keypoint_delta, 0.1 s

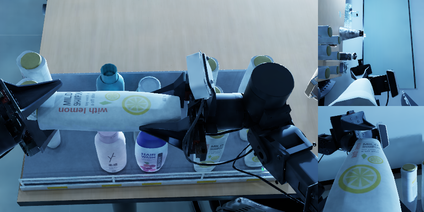R 4 544 321, -100 1 -3, -3 21 98, 59. L -137 537 336, 80 -2 60, 1 -100 -5, 84. Camera 872, 3 85 52, 100 -4 0

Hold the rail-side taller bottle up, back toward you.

R500493502496526553502463470 L505508491504499496504508491
